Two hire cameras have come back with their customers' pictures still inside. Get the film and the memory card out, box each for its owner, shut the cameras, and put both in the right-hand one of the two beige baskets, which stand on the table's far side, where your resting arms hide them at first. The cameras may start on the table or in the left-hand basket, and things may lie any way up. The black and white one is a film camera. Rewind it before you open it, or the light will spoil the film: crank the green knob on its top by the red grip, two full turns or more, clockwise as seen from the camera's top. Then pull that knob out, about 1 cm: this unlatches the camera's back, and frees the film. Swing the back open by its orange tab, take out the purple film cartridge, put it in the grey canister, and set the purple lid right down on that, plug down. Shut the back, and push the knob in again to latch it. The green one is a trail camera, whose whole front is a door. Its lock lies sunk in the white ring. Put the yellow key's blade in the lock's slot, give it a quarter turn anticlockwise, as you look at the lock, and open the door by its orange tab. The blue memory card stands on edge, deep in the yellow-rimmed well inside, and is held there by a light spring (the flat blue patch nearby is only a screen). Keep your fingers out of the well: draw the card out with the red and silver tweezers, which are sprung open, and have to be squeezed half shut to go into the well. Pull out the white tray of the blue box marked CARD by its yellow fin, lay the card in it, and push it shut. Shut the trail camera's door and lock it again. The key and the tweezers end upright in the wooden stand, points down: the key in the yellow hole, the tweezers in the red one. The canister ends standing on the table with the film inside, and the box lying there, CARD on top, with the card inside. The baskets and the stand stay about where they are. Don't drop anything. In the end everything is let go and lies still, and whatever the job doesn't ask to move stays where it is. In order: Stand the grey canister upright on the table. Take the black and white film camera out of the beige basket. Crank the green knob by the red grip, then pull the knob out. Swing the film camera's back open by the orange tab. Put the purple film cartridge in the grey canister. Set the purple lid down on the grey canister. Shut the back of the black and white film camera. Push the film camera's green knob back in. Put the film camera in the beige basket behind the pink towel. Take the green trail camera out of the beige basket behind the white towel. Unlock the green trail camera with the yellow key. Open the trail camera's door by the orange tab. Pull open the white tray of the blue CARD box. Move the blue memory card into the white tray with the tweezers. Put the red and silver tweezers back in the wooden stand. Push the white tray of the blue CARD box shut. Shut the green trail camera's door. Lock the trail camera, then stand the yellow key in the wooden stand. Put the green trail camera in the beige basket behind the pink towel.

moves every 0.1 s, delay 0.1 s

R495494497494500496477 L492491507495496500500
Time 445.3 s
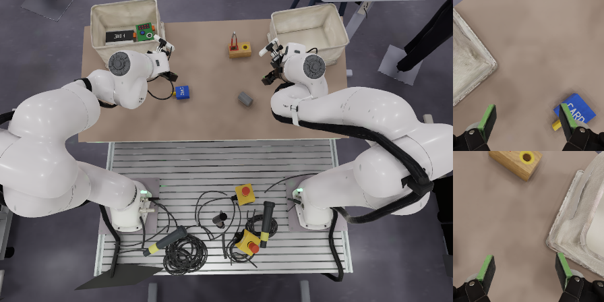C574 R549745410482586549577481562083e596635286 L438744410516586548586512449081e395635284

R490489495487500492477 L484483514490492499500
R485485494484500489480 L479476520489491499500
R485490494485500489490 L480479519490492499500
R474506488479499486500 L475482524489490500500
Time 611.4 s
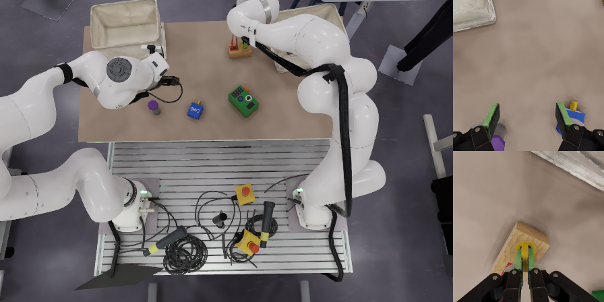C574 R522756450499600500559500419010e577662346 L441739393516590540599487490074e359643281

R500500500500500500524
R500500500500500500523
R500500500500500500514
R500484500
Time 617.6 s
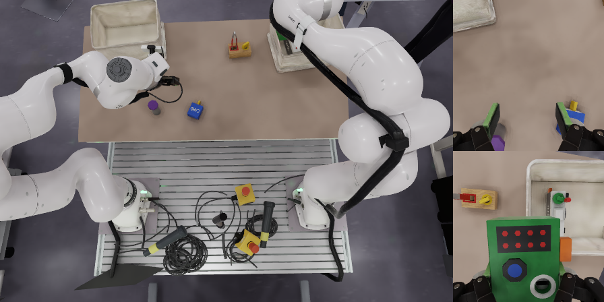C574 R557706437496598521598500518072e592637305 L441739393516590540599487490074e359643281

R549510537501512499490
R549516535501512499490
R547526529501512499490
R546531527501512499490
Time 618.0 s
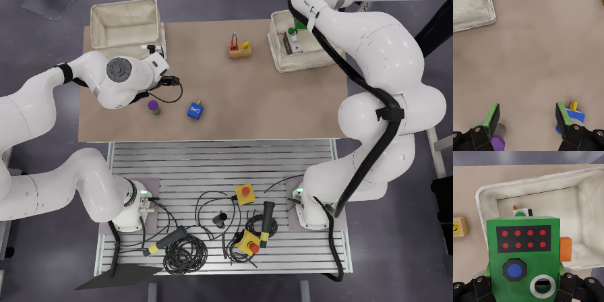C574 R577712452500598522600500501072e595640317 L441739393516590540599487490074e359643281

R541539520502512499490
R537544515502512499490
R531550506502511499490
R527552502502511499490
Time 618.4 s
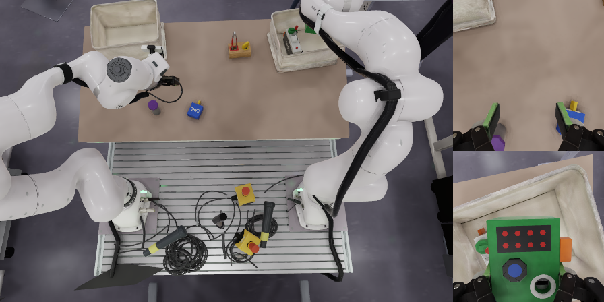C574 R593731459504597522599500483072e598644326 L441739393516590540599487490074e359643281

R519547498503509499490
R513541496503507499490
R508533494502506500490
R508530493501506500490
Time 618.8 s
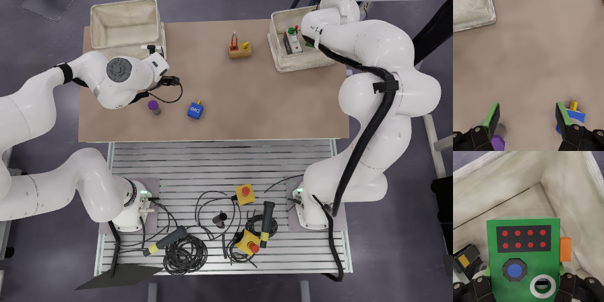C574 R601751458507597523596500471072e599646330 L441739393516590540599487490074e359643281

R505516498501503499490
R502503501
R500493503
R501495501
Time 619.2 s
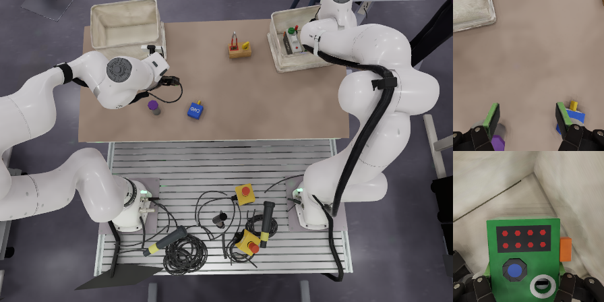C574 R602758457508597524595500468072e600647332 L441739393516590540599487490074e359643281

R501498500
R500498501
R500497501
R501497501
R501497501
R501497501
R501497501
R501497501
R501498501
hold
